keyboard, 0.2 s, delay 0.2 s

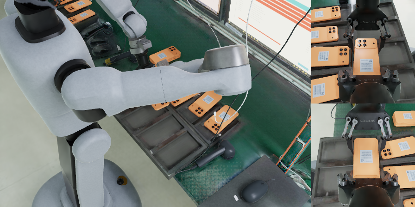R 4 982 858, -26 88 40, 85 1 52, 77. L -24 975 903, 23 89 -39, -85 -1 -53, 77. Camera 1063, 0 77 64, 100 0 0

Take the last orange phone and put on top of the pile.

R> w1 z19 L> x41
